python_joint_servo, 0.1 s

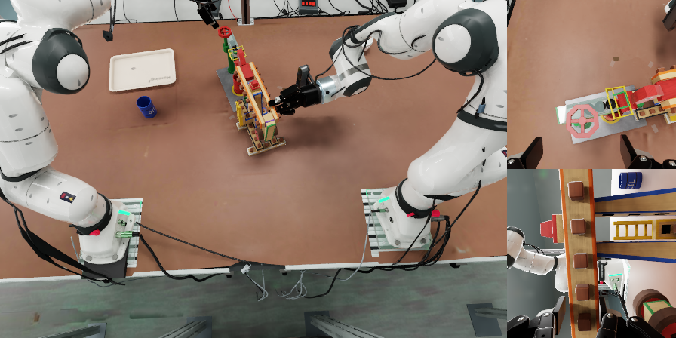R joints 10 23 16 -136 94 99 -67, 321 -75 209, -29 96 0, -3 -1 -100, 41. L joints -22 28 -7 -81 -18 121 64, 638 106 312, 5 -40 -91, -100 -10 -1, 86. Camera -257 11 1030, 39 -1 -92, -5 -100 -1
right.servo_j([0.168, 0.394, 0.277, -2.377, 1.642, 1.719, -1.171])
right.gripper.move(0.041)
left.servo_j([-0.377, 0.489, -0.123, -1.415, -0.317, 2.115, 1.125])
left.gripper.move(0.086)

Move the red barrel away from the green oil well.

right.servo_j([0.167, 0.384, 0.277, -2.383, 1.642, 1.719, -1.169])
right.gripper.move(0.040)
left.servo_j([-0.268, 0.383, -0.185, -1.713, -0.541, 2.292, 1.369])
